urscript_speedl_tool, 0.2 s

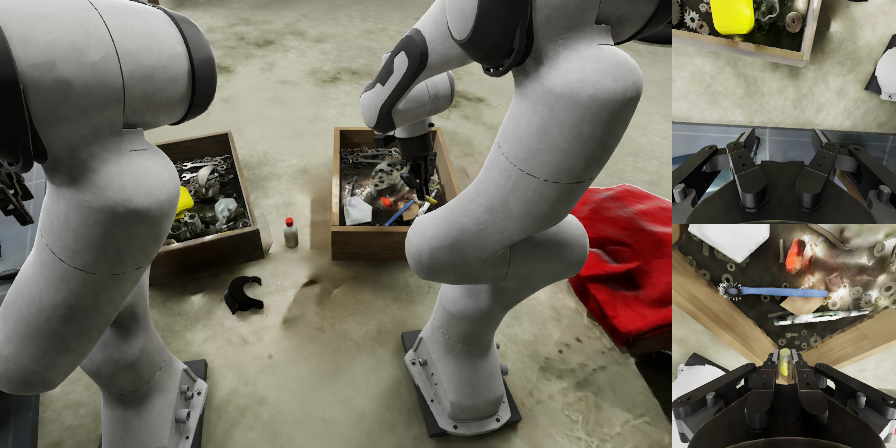R 210 633 745, 25 94 -25, 63 4 77, 13. L -595 521 568, -1 100 0, 47 1 -88, 70. Camera 794, 0 71 71, 100 0 0

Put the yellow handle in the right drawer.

speedl(in_tool([-0.031, 0.050, 0.106, 0.03, 0.00, 0.11]), a=5) # right
rq_move(255) # right
speedl(in_tool([0.000, 0.000, 0.000, 0.00, 0.00, 0.00]), a=5) # left
rq_move(46) # left
